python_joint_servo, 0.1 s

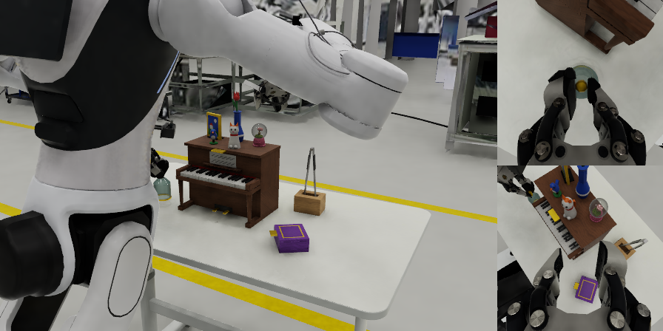R joints -71 -21 74 -131 -18 -11 51, 370 -149 344, 43 63 -64, 83 -56 0, 44. L joints 59 -27 -28 -105 42 -10 -30, 353 201 100, 34 -47 -82, -81 -59 0, 14. Camera -658 -730 565, 81 50 -31, 52 -85 0
right.servo_j([-1.244, -0.375, 1.287, -2.295, -0.308, -0.194, 0.893])
right.gripper.move(0.044)
left.servo_j([1.037, -0.476, -0.497, -1.839, 0.735, -0.181, -0.516])
left.gripper.move(0.014)

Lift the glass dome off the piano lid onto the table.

right.servo_j([-1.217, -0.414, 1.254, -2.274, -0.339, -0.192, 0.908])
right.gripper.move(0.061)
left.servo_j([1.041, -0.484, -0.500, -1.829, 0.742, -0.185, -0.515])
left.gripper.move(0.001)
